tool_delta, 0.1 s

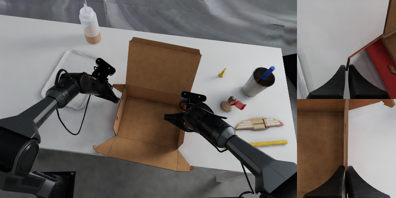R 166 754 251, 5 97 24, 98 0 -20, 3. L -114 762 387, 30 88 37, 78 0 -63, 4. Camera 851, 4 91 41, 100 -5 0

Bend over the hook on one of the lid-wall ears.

R500500500500500500497 L500500500500500500496
